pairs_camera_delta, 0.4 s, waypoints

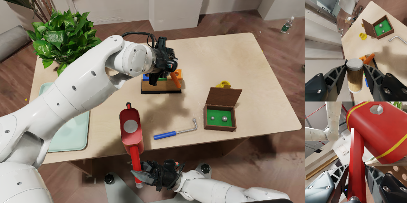R -66 257 755, -90 -35 -26, -13 -36 92, 33. L 62 -132 693, 53 -8 84, -22 95 23, 38. Camera 817, 0 -48 -88

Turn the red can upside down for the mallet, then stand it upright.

R: rotation rx=-0.1 ry=+0.0 rz=+0.0 grip=-33 | L: position x=+52 y=-54 z=+35 rotation rx=+6.4 ry=-15.2 rz=+16.2 grip=-38
